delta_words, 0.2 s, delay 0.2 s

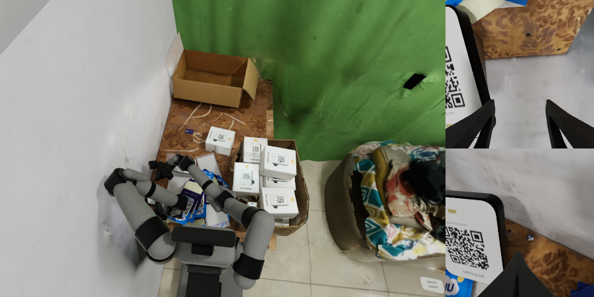R -334 1181 504, -67 58 -46, -44 19 88, 0. L -314 1171 326, -63 78 2, -11 -6 -99, 48. Camera 1298, 2 86 51, 100 -2 0

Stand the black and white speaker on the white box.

R left 18 down 15 near 24 ccw 1 L left 17 down 20 away 9 tipaway 0 open 1
